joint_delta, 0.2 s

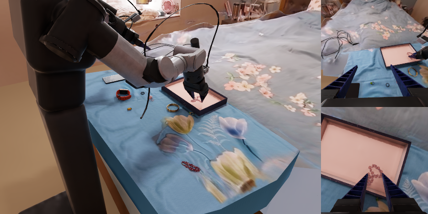R joints -53 -14 21 -55 -26 67 -85, 544 -108 35, 41 15 -90, 35 -94 0, 44. L joints -9 8 7 -137 14 82 92, 448 216 230, 81 -12 -57, -14 -99 1, 103. Camera -190 -859 695, 47 68 -56, 83 -56 0

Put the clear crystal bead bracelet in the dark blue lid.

R500508503535503470492495
